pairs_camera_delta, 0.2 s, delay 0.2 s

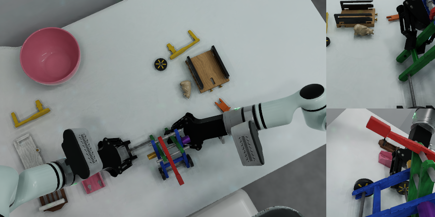R 18 66 916, -90 23 37, -36 -87 -35, 13. L -85 103 930, 63 -15 76, 43 89 -18, 32. Camera 949, 0 -23 -97

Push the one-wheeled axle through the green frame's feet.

R: position x=+0 y=+0 z=+0 rotation rx=+0.1 ry=+0.1 rz=+0.0 grip=-13 | L: position x=+2 y=-2 z=+1 rotation rx=-0.1 ry=-0.5 rz=-0.1 grip=-32
